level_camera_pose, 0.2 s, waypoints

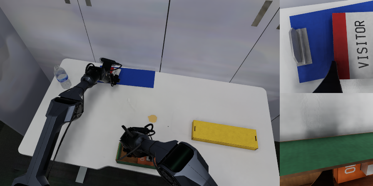R 18 921 233, 24 97 -4, 96 -24 -14, 71. L -163 918 649, 14 87 46, 95 0 -30, 61. Camera 958, 0 85 52, 100 0 0
R504730308524597496596476486071 L459730412514587546595500470061

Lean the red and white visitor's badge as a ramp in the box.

R505731308524597496596476485072 L461720407513590542593503464055
